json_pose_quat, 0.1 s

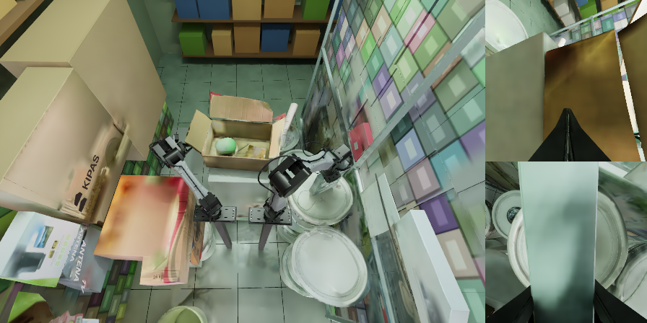R 189 -418 1062, 14 -31 -94, -90 -44 1, 37. L 428 333 932, 63 -71 -31, -5 -44 90, 0. Camera -313 -41 2060, 49 4 -87, 5 -100 -2
{"right": {"position": [0.189, -0.418, 1.062], "rotation": [0.097, 0.837, -0.520, 0.141], "gripper": 0.037}, "left": {"position": [0.428, 0.333, 0.932], "rotation": [0.506, 0.794, 0.157, 0.299], "gripper": 0.000}}

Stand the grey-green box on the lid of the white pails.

{"right": {"position": [0.183, -0.414, 1.033], "rotation": [0.078, 0.844, -0.519, 0.115], "gripper": 0.000}, "left": {"position": [0.427, 0.332, 0.933], "rotation": [0.508, 0.793, 0.162, 0.294]}}
